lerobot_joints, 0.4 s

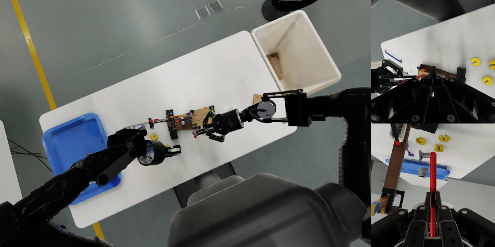R joints 54 -34 -14 86 44 19 -16, 268 -21 189, 3 88 -48, -98 -7 -18, 8. L joints -105 29 38 -106 8 -28 8, 223 87 237, -19 -48 -86, 10 86 -50, 0. Camera 235 51 926, 11 -4 -99, -33 -94 0
{"right_j1.pos": 54.0, "right_j2.pos": -34.2, "right_j3.pos": -14.3, "right_j4.pos": 85.7, "right_j5.pos": 44.3, "right_j6.pos": 19.4, "right_j7.pos": -15.8, "right_grip.pos": 9, "left_j1.pos": -105.4, "left_j2.pos": 28.6, "left_j3.pos": 37.6, "left_j4.pos": -106.4, "left_j5.pos": 7.7, "left_j6.pos": -28.3, "left_j7.pos": 8.1, "left_grip.pos": 0}

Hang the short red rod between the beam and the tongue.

{"right_j1.pos": 40.9, "right_j2.pos": -13.1, "right_j3.pos": -9.0, "right_j4.pos": 52.6, "right_j5.pos": 57.1, "right_j6.pos": 36.2, "right_j7.pos": -25.3, "right_grip.pos": 0, "left_j1.pos": -105.4, "left_j2.pos": 28.6, "left_j3.pos": 37.6, "left_j4.pos": -106.4, "left_j5.pos": 7.7, "left_j6.pos": -28.3, "left_j7.pos": 8.1, "left_grip.pos": 0}
